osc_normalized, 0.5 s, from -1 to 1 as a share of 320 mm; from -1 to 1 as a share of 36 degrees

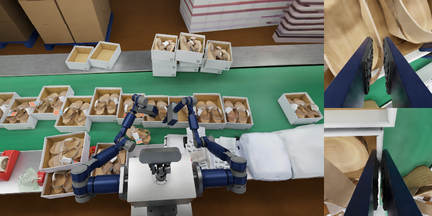R 503 -53 97, 2 42 -91, -100 6 0, 2. L 544 32 117, 9 -35 -93, -38 -88 29, 10. Camera -175 10 1300, 56 -3 -83, -5 -100 1

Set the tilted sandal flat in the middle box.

[0.000, 0.000, 0.000, 0.000, 0.000, 0.000, 1.00, 0.011, -0.003, 0.015, -0.008, -0.027, -0.001, 0.30]
